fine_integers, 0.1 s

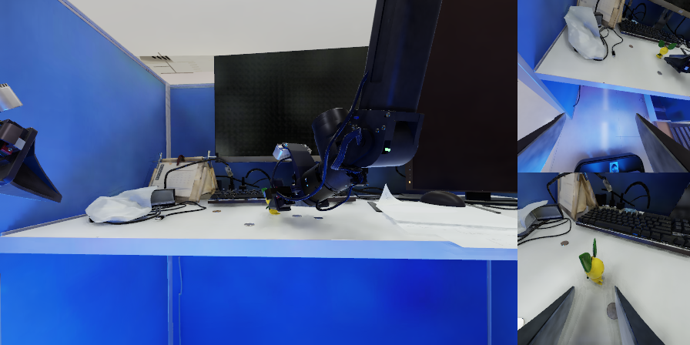R 462 -83 26, 78 47 -42, 51 -86 -1, 52. L 222 231 60, 81 -18 -55, -5 -97 23, 88. Camera -30 -33 94, 100 0 0, 0 -100 -1
46155,-8348,2589,-23405,-6355,-14880,5227,22238,23147,5979,25788,917,13403,8800

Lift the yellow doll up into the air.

47251,-7534,2051,-23469,-6287,-14905,5212,22241,23145,5986,25785,917,13406,8800
